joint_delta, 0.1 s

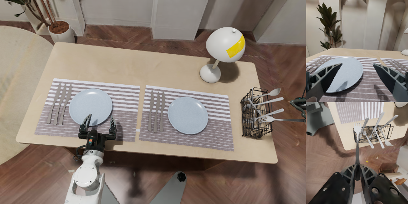R joints -120 29 108 -75 14 12 75, 414 -567 290, 9 -32 -94, 96 -24 17, 11. L joints 109 -92 -87 -102 0 -1 1, 478 170 73, 99 -2 -12, -2 -100 4, 84. Camera 148 9 849, 48 -7 -88, 1 -100 9

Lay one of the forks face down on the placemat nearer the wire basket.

R567472461410515611486489
